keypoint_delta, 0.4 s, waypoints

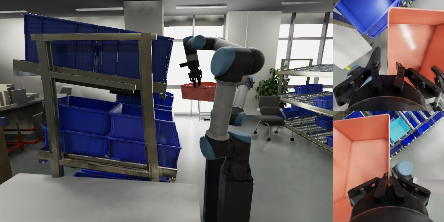R 402 125 1413, -34 92 19, 62 7 78, 4. L 206 103 1271, 23 97 -1, 62 -14 77, 50. Camera 718, 0 22 98, 100 0 0

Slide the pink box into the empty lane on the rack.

R500499500503502503497501496 L492467501502499503496500496
